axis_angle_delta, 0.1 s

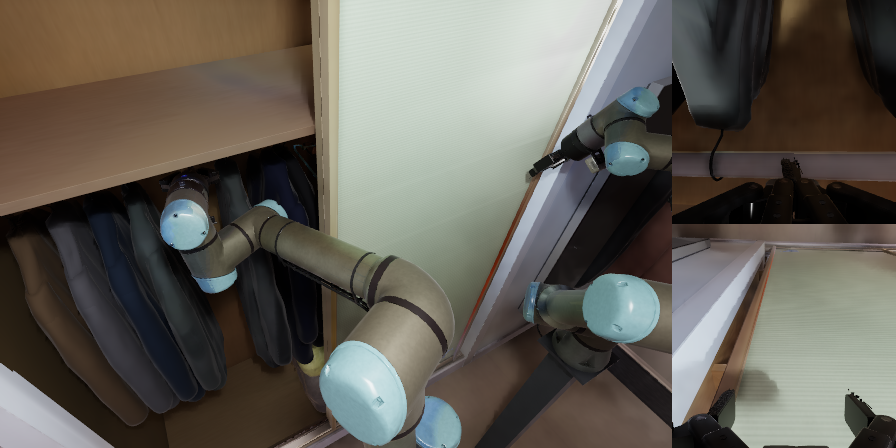R 372 -357 1418, 47 1 -88, -1 100 0, 87. L 656 575 1547, 95 -17 -26, 17 99 0, 0. Camera -155 615 2063, 64 -34 -69, -47 -88 0

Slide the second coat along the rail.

right gripper: 8.8
left position: 0.2 13.3 -1.3; rotation: 0.03 1.00 0.02 0.7; gripper: 0.0
